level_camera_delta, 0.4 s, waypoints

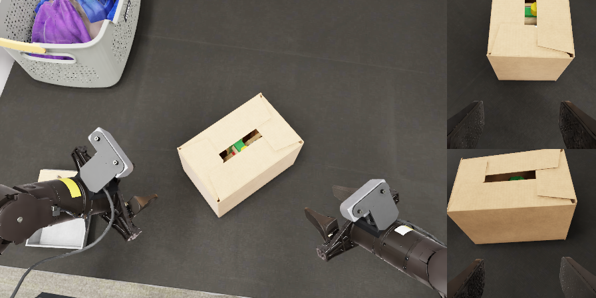R 171 646 154, -52 64 57, 80 13 59, 59. L -139 617 179, 51 78 37, 59 0 -80, 59. Camera 854, 0 93 36, 100 0 0

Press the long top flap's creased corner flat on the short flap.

R500500500500500500501 L500497497500501499501
